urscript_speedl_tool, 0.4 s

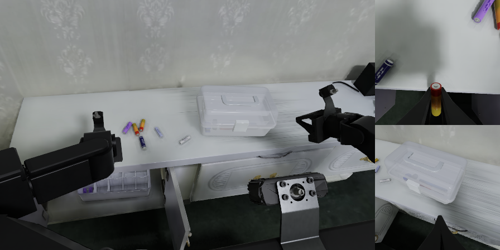R 382 504 515, -42 58 70, 85 -1 52, 0. L -166 647 442, -13 90 41, 97 2 26, 12. Base. Camera 1022, 9 73 67, 99 -12 0

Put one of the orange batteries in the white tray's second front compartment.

speedl(in_tool([0.000, 0.000, 0.000, 0.00, 0.00, 0.00]), a=5) # right
rq_move(255) # right
speedl(in_tool([-0.165, -0.043, 0.045, -0.14, 0.81, 0.08]), a=5) # left
rq_move(255) # left
set_base([0.000, 0.000, 0.002])
